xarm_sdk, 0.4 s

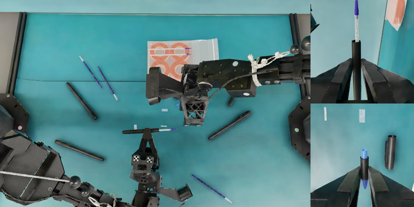R 67 -74 53, 1 11 -99, 100 2 2, 6. L -26 23 97, 99 -11 3, 3 -7 -100, 8. Camera -167 7 801, 30 0 -95, 1 -100 0
right.set_servo_cartesian([66.8, -74.3, 52.9, 179.1, -6.5, 91.3])
right.set_gripper_position(80)
left.set_servo_cartesian([-25.7, 23.2, 96.5, -88.1, -3.8, -96.3])
left.set_gripper_position(117)

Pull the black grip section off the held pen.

right.set_servo_cartesian([69.9, -73.3, 13.9, 179.2, -7.3, 90.6])
right.set_gripper_position(0)
left.set_servo_cartesian([-28.4, 33.4, 102.7, -89.5, 2.1, -96.8])
left.set_gripper_position(0)
